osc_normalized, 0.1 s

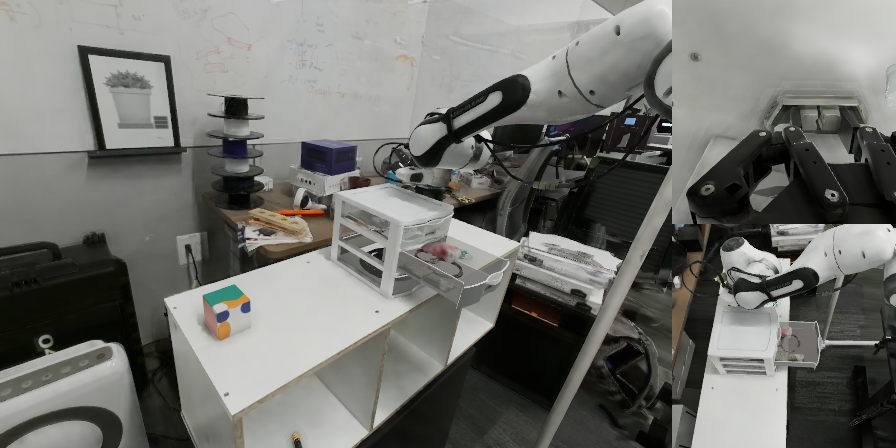R 737 -145 17, -3 8 -100, -95 -32 0, 36. Camera 275 537 396, 70 -60 -39, -62 -78 8

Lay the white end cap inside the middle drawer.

[0.006, -0.011, 0.099, 0.000, 0.000, 0.000, 1.00]
